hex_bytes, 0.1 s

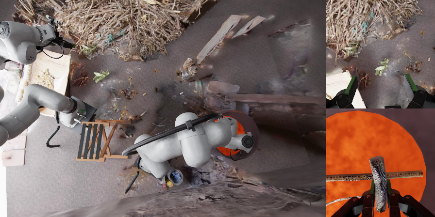R 504 1209 15, 14 99 3, 23 0 -97, 24. L -581 863 604, 23 87 44, 88 1 -48, 91. Camera 1424, 0 98 21, 100 0 0

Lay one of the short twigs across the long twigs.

800800800800800800885800800800800800800000
